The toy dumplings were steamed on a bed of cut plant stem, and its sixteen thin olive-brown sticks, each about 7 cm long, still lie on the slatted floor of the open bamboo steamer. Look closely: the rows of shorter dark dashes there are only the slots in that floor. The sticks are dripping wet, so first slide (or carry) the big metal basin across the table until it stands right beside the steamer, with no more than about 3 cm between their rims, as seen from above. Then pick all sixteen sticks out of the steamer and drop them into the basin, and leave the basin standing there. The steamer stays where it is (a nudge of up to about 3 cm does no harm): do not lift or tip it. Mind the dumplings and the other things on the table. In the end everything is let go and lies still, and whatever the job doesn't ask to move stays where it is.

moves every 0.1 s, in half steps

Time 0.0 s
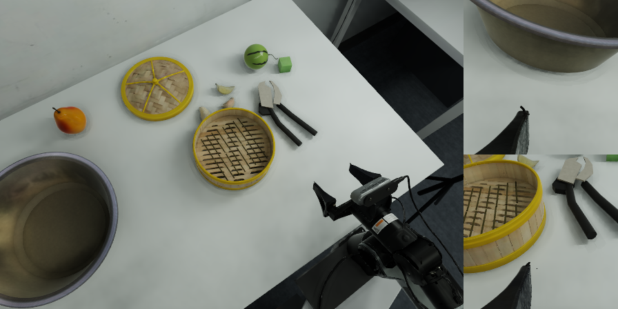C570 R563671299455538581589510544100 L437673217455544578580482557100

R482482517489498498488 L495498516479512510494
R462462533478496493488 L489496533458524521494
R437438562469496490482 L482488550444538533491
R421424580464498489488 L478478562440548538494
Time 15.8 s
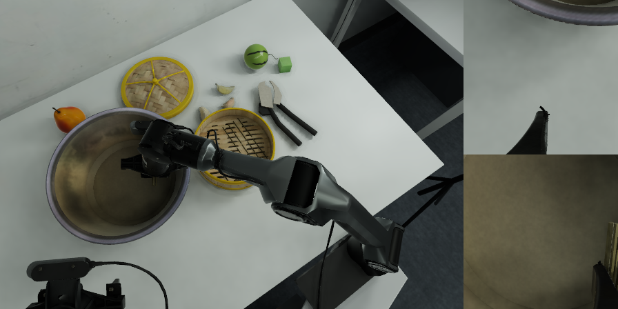C570 R455681302474596507596525509011 L439658238489594532599510505077

hold
hold
hold
hold
hold
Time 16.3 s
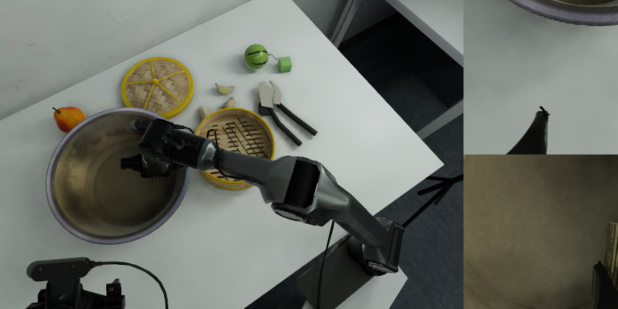C570 R455680302474596507596525508011 L439658238489594532599510505077

R514460516505498508527
R525416532509494513527
R552404552512488510540
R575410572515484507540
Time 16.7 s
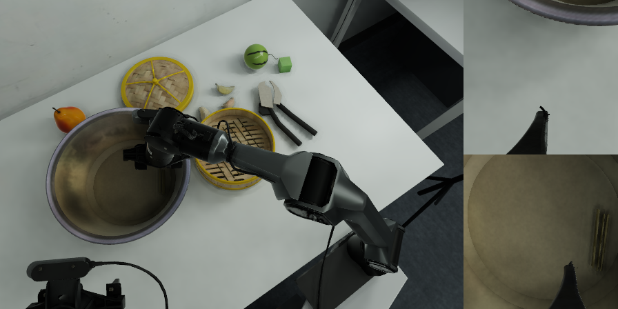C570 R460670306470595510595528513056 L439658238489594532599510505077

R608458580511480493527
R625496584508476484509
R633534582505474477500
R635554578503472473500
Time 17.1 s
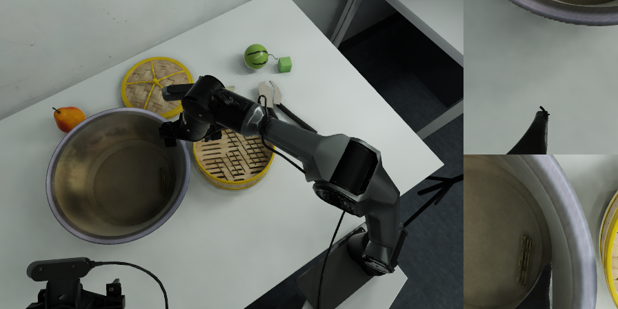C570 R481670320479597510595518526073 L439658238489594532599510505077

R629574572499470471500
R621584570498470473500
R602584563497468475500
R586582555496470476500
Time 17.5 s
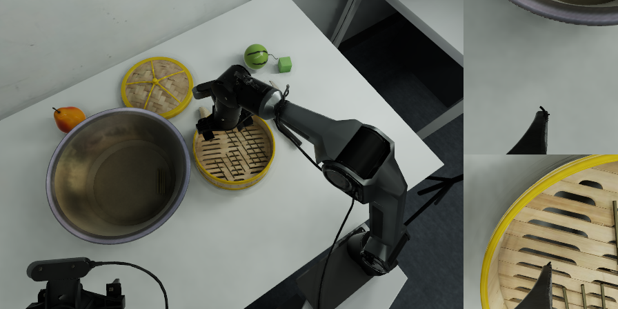C570 R500682330493600505592504540073 L439658238489594532599510505077

R561568539495472478500
R545554526495474482500
R526532514496482488500
R514514509498490496500
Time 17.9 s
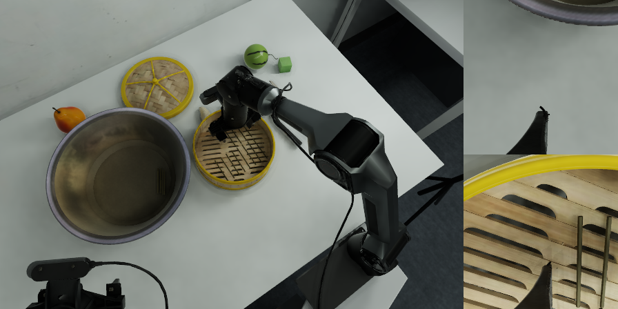C570 R507690334501600503586497551073 L439658238489594532599510505077

R506502506
R504500505
R504500505
R504500505
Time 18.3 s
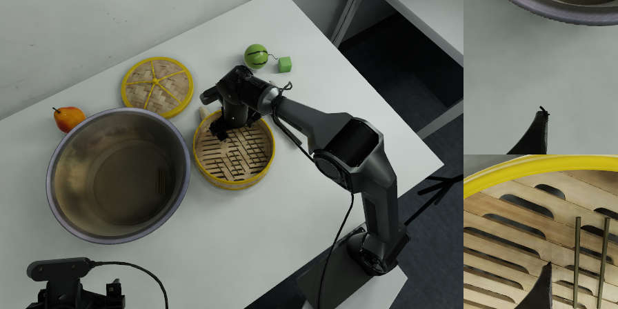C570 R507690334502600503585497552073 L439658238489594532599510505077

R503500502
hold
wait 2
R500506500
R502512501498500503500
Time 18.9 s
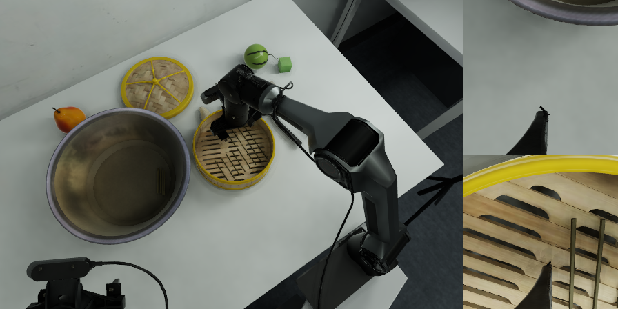C570 R507690335502600503585497552073 L439658238489594532599510505077

R500516500
R501522498
R498522496
R497524498
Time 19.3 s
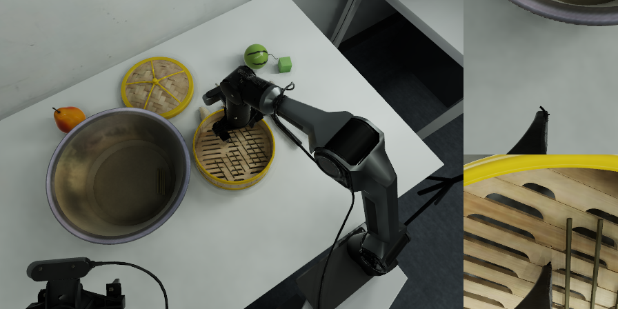C570 R508692335502600502585498553073 L439658238489594532599510505077

R496524500
R496524500
R497526498
R500500500500500500500
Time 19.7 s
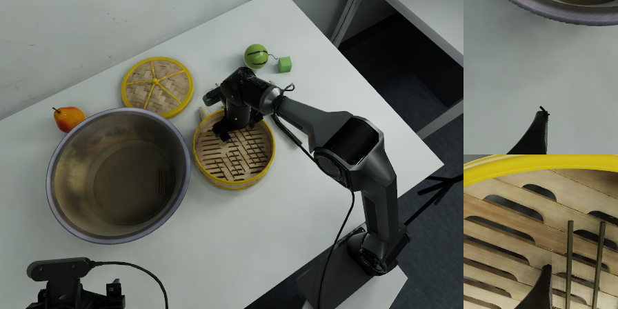C570 R508693335501600502585498553073 L439658238489594532599510505077

hold
hold
hold
R497504501500500500460
R497502501500500500460
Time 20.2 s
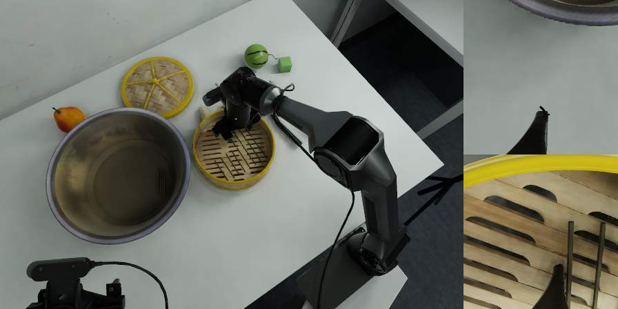C570 R508693335501600502585498553050 L439658238489594532599510505077

R498502499500500500460
R500502500500500500460
R500502500500500500473
R501502498500500500485
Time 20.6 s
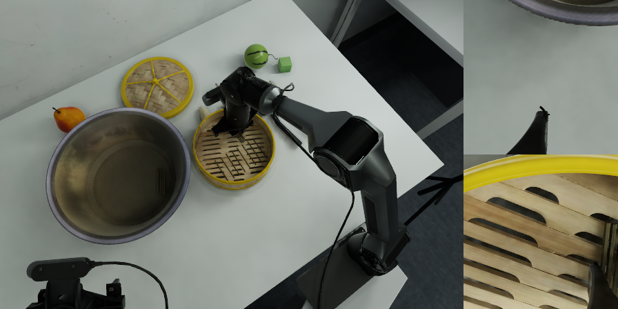C570 R508693335501600502585498553016 L439658238489594532599510505077

R501504498500500500485
R503502499500500500485
R504502498
R504502498
R502502497
R502502497
R503502499
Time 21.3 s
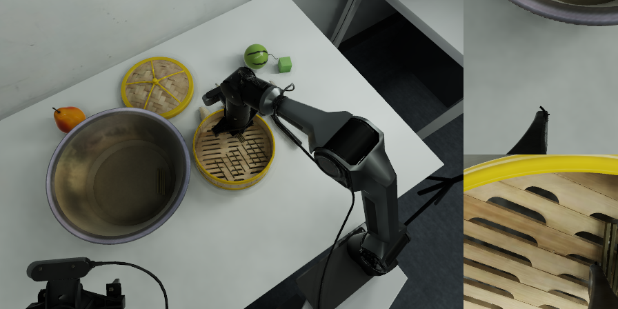C570 R508693335500600502585499553012 L439658238489594532599510505077

R503502499
R502508497497500498493
R502510497497500498495
R502508497498500499495
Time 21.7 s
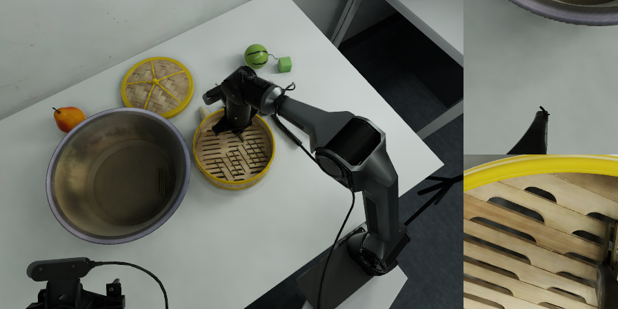C570 R508692335500600502585499553006 L439658238489594532599510505077

R499508497498500499495
R499508497
R502508497
R501506498
R465468478494506513495
R427428458491512530495
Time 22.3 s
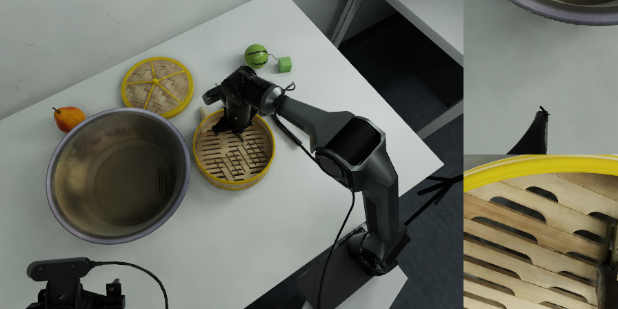C570 R507692334499600501586501552006 L439658238489594532599510505077

R393398441488518542495
R369372434488520552495
R357368431489520550495
R354376428488520549495
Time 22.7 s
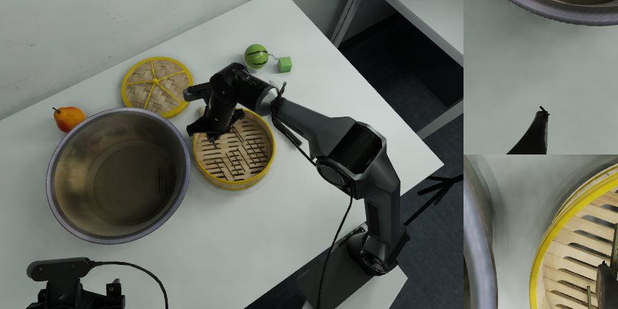C570 R487679324476597494588524541006 L439658238489594532599510505077

R346408426487520539495
R341440425487520532495
R360484433488518519495
R384510443490516512495
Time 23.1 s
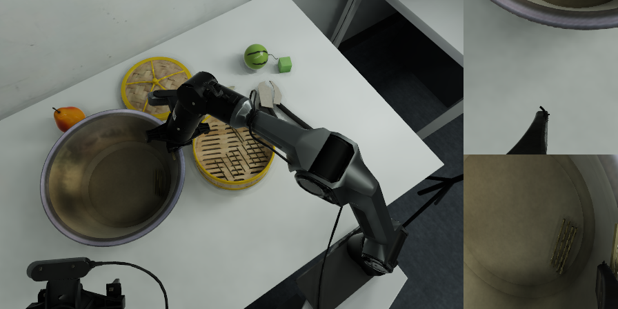C570 R464672314462592491587539530006 L439658238489594532599510505077

R418522457491512506495
R442530468491510504495
R462504485497508505495
R475476498502506508495
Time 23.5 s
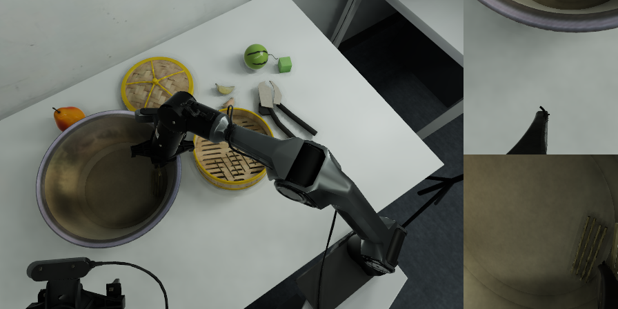C570 R456681307464592487589538524006 L439658238489594532599510505077

R482466505504504509495
R485464505504502509495
R488464504504502509495
R489470502503502507495
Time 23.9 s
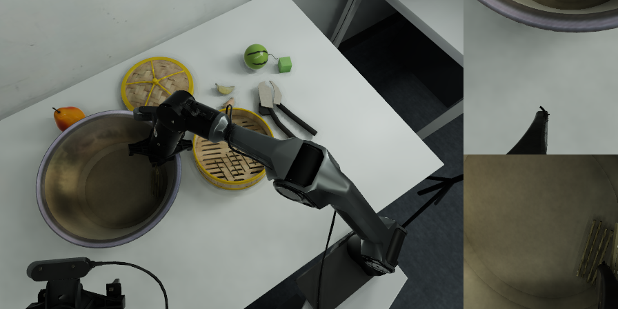C570 R455680308462592488589539523006 L439658238489594532599510505077

R494476501501500506495
R494480501
R500490500
R499494497
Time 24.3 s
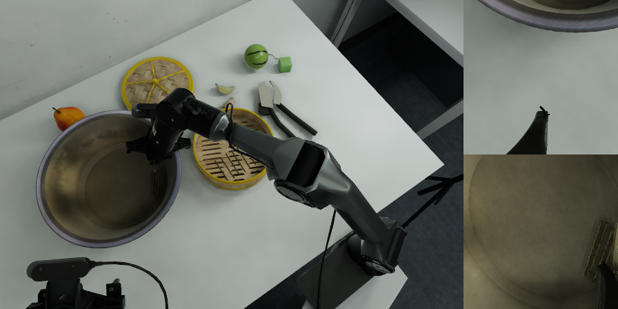C570 R454677308460591489588541523006 L439658238489594532599510505077

R499498497
hold
hold
hold
hold
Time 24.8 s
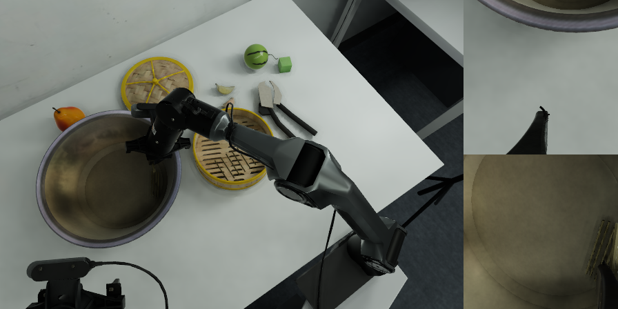C570 R454677308460591489588542523006 L439658238489594532599510505077

R533464497504500498529
R564428496509500496529
R604426500513498491540
R631446510514494485537
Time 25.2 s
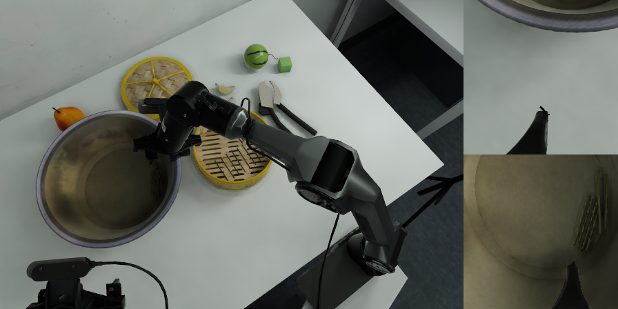C570 R464666306461592491588540525052 L439658238489594532599510505077

R654500519516490475524
R661540522515486469508
R650578522515482465500
R633600522517478466500
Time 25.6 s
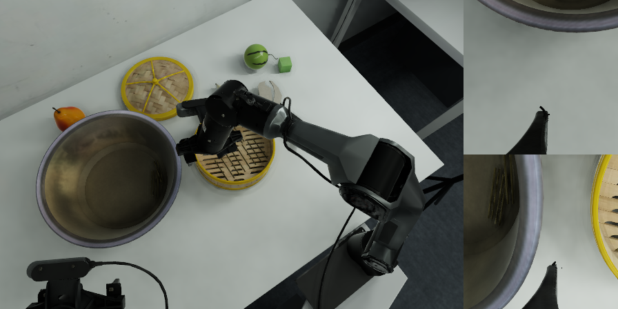C570 R489671307477597493591523535067 L439658238489594532599510505077

R599608520519476467500
R575606519519476467500
R546584517517478470500
R529572514513478473500
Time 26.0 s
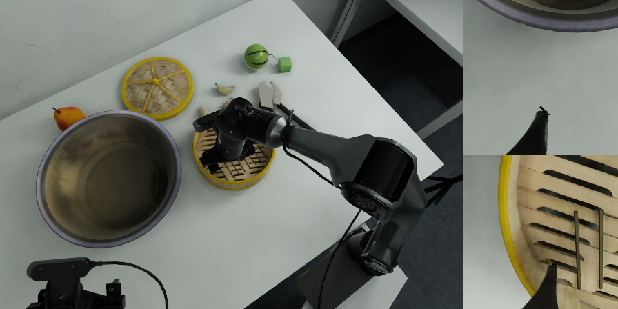C570 R501685310494600499588505547067 L439658238489594532599510505077

R516548508507484481500
R511530505505490489500
R507518504504496493500
R505514503503498495500
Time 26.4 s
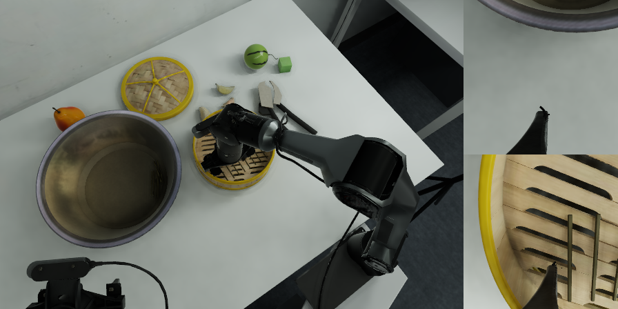C570 R503688310499600501586500551067 L439658238489594532599510505077

R505514503
R505514503
R503512502
R502508501
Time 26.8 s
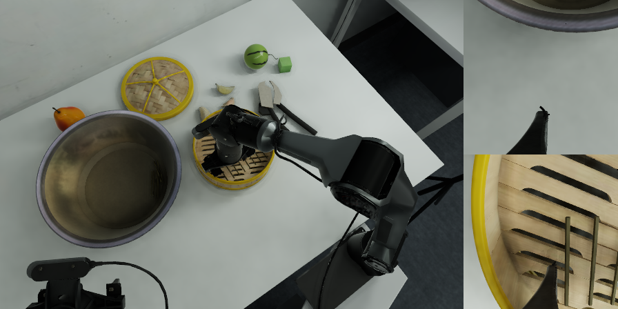C570 R503690310501600502585498552067 L439658238489594532599510505077

R502504501
R500502500
hold
hold
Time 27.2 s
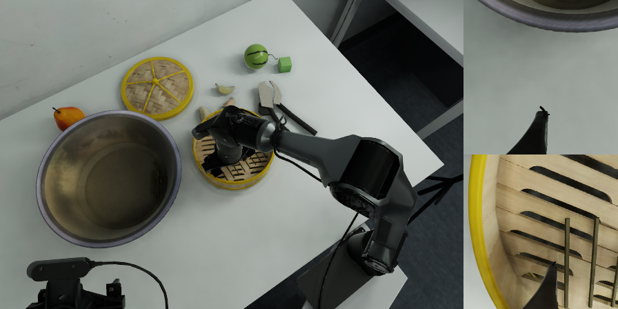C570 R503690310501600502585498552067 L439658238489594532599510505077

L508508524490530508500
L515516547480560516500
L523520569475584524500
L527524576473592528500
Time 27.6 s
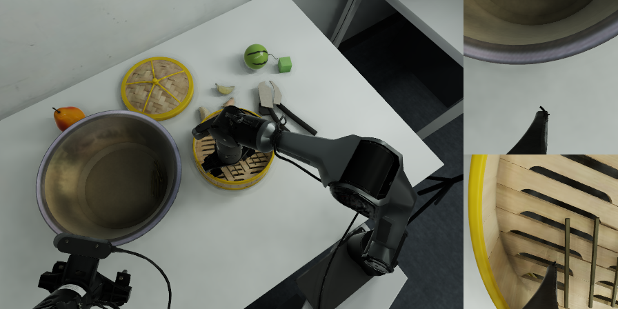C570 R503690310501600502586498552067 L441661246492596526595516473077

L528526575475590529500
L528528575479588529500
L528528568486582529500
L526528564493576529500
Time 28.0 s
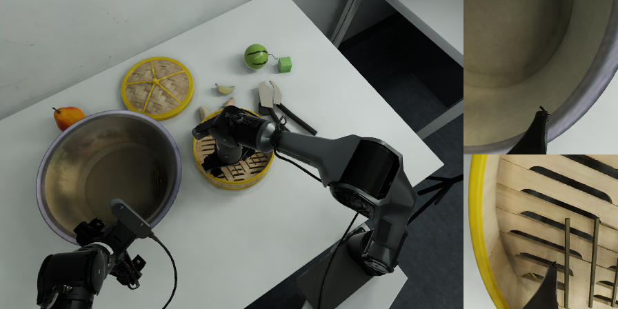C570 R503690310501600502586498552067 L445666258489597519569522431077

L521524556503564528500
L517518551509554527500
L510508533510534518500
L505504515505518510500
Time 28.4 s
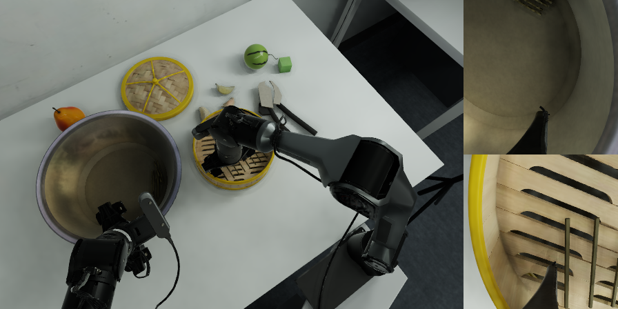C570 R503690310501600502586498552067 L447669267484595526546531417077

L502502504501508506500
L502500501500506504500
hold
hold
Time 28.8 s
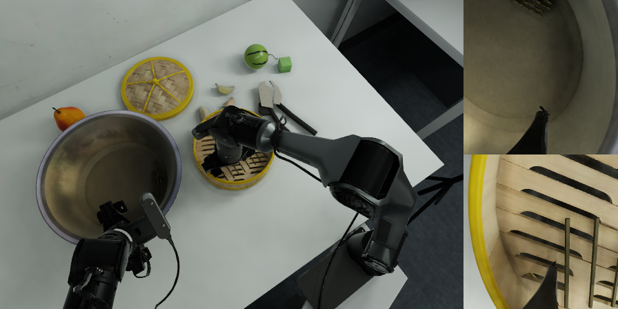C570 R503690310501600502586498552067 L447669267483595527543532416077

hold
hold
hold
hold
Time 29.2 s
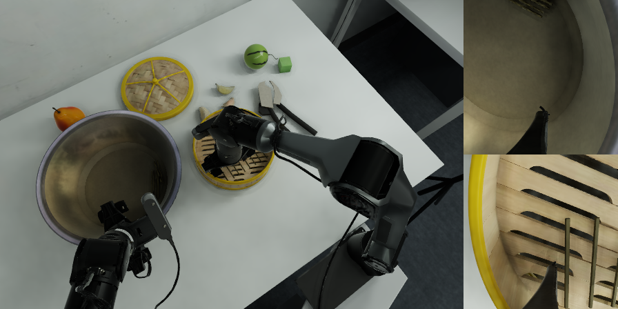C570 R503690310501600502586498552067 L447669267483595527542532415077

hold
L497524508
L492548516501504503500
L489558521501504503484
L487556520501502503484
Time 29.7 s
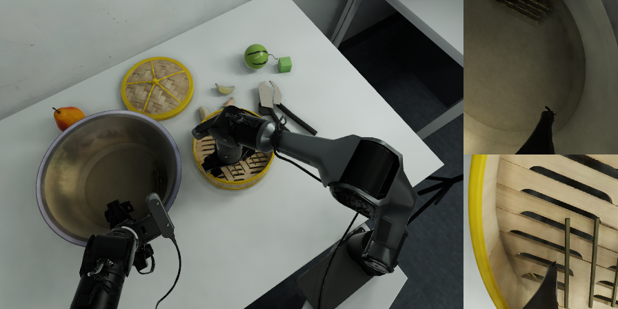C570 R503690310501600502586498552067 L447676269482595527539532414067

L490532512502500501460
L491514506502498501460
L492502502501496498460
L492498502501496498469
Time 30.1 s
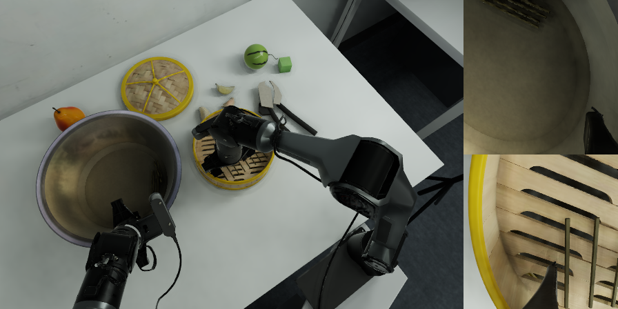C570 R503690310501600502586498552067 L446679270482595527538532414012

L493498500501496498482
L494498501500498500494
L498498499500500500495
L498500499500500500495
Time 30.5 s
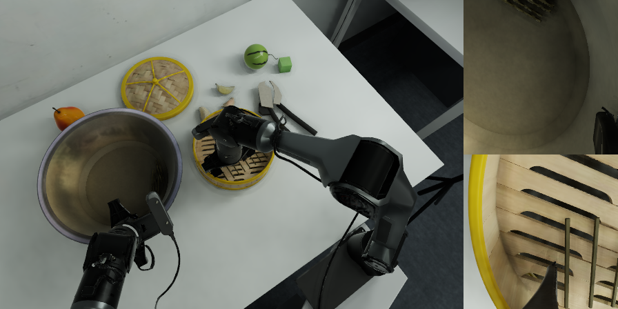C570 R503690310501600502586498552067 L445679270482594528540533415006

hold
L512500503
L523500508
L531500510
L537500512
L528498508
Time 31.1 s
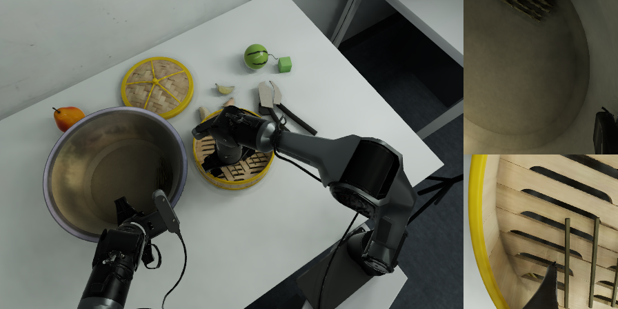C570 R503690310501600502586498552067 L449679272482594528540533415006

L517498504
L509500501
L506498502
L506498502
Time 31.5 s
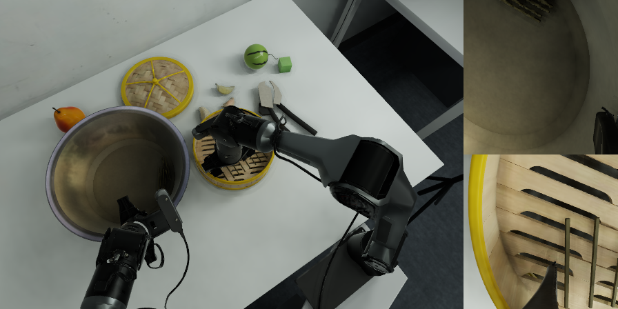C570 R503690310501600502586498552067 L450679272482594528540533415006

L506500502
L506500502
L504498500
hold
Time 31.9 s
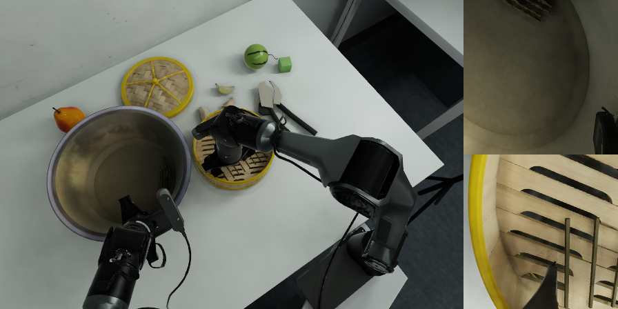C570 R503690310501600502586498552067 L451679272482594528541533415006

hold
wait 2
L499500502500500500540
L499500502500500500540
L499500502500498500540
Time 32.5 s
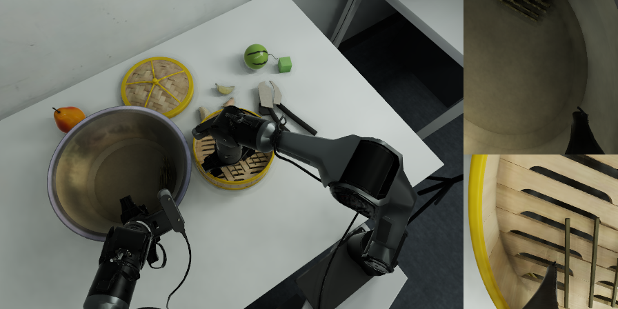C570 R503690310501600502586498552067 L451679272482594527539532414041

L499500502500498500540
L497500501500498500529
L498500499500498500515
hold
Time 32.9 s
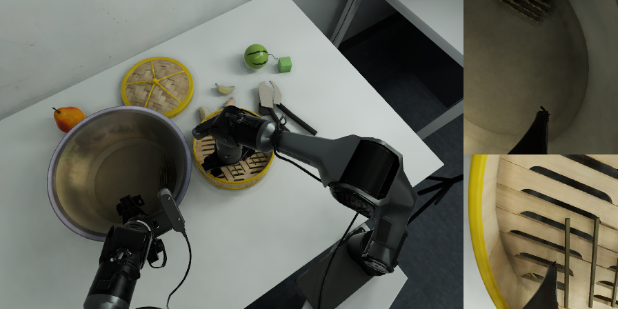C570 R503690310501600502586498552067 L451679272482594527540532414077

hold
hold
hold
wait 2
L486470496504478490500
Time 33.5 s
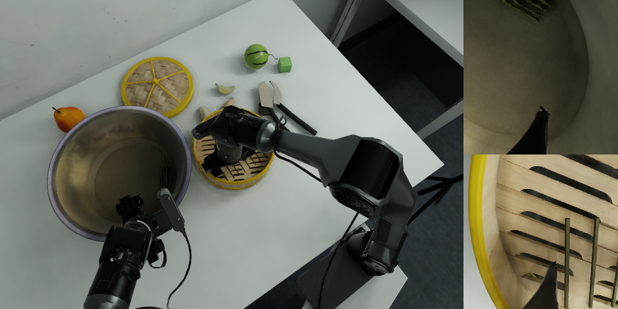C570 R503690310501600502586498552067 L451679272481594527541532415077

L473442495507456481500
L457418459514430471500
L449406423518414464500
L448414389519404462500
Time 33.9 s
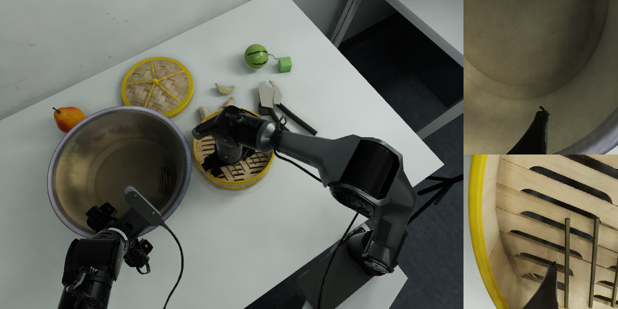C570 R503690310501600502586498552067 L444667264484595527572530438077

L450428366519402462500
L459448370518408464500
L466460381519412467500
L479474413515428472500
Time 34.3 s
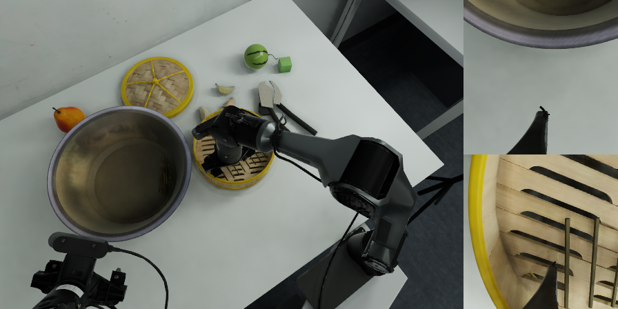C570 R503690310501600502586498552067 L437658243485594529597520486077

L486484437515442476500
L496494465510466485500
L502498482505482492500
L504500493503494495500
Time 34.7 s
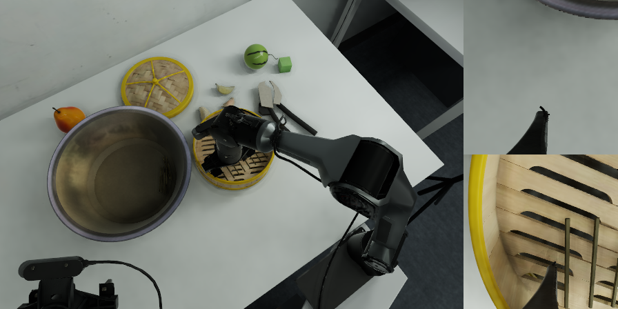C570 R503690310501600502586498552067 L436657237486594530599513505077

L505500496
L504500498
L504500498
hold
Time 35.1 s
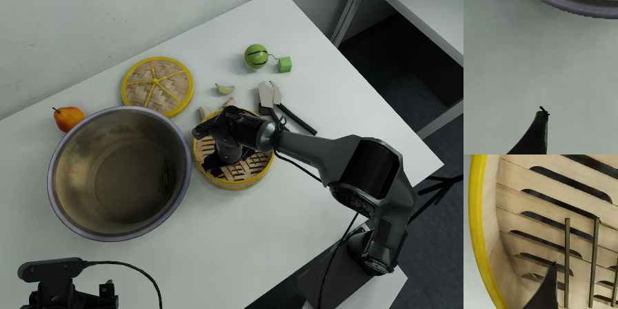C570 R503690310501600502586498552067 L436657237487594531599512507077

hold
hold
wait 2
R498506499
R495510497
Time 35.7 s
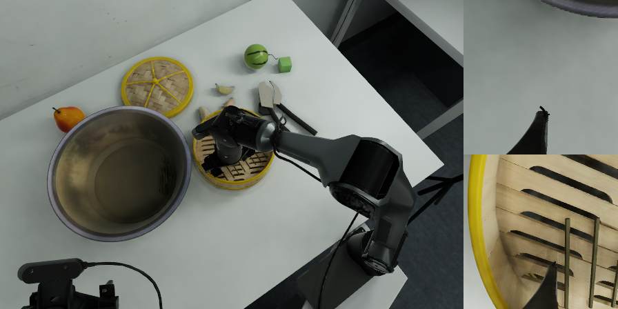C570 R503690310501600502586498552067 L436657237487594531599511507077

R495510497
R495512497
R498514499
R500516500
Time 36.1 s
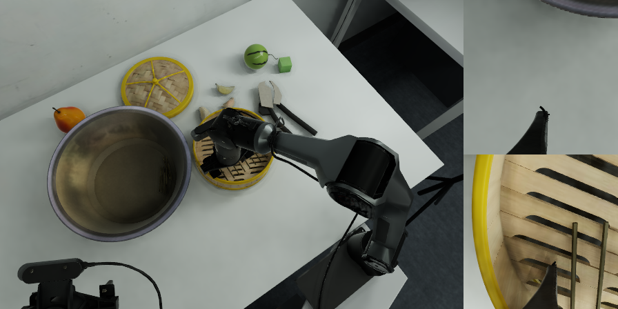C570 R502692310501600502585498552067 L436657237487594531599511507077

R501518498
R501520498
R502520497
R504524498
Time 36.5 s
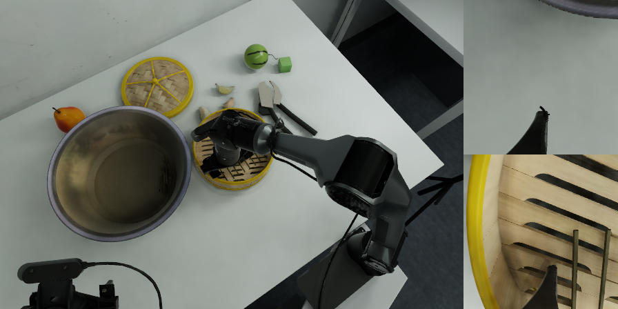C570 R502693310500600503586498552067 L436657237487594531599511507077

R505528496
R500500500500500500500
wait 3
R500502500500500500460
R500502500500500500460
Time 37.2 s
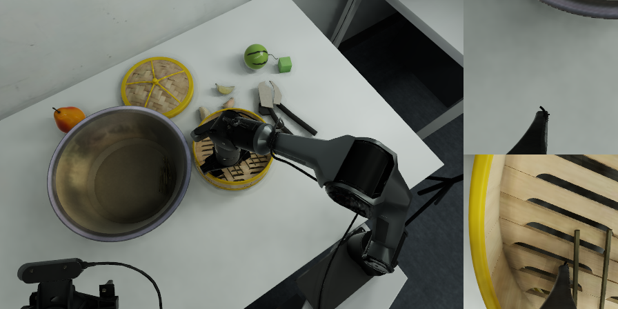C570 R502693310500600503585498552044 L436657237487594531599511507077

R502504501500500500460
R503504499500500500466
R503502499500500500479
R503502499498500499490
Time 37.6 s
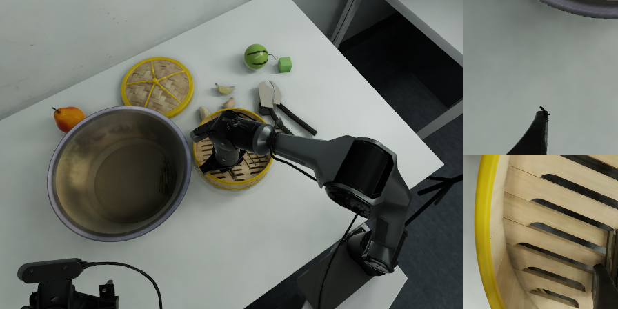C570 R501693310500600503585499552011 L436657237487594531599511507077

R503502499498500499490
R503502499500500500490
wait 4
R484458495499510509490
R468414491498522518490
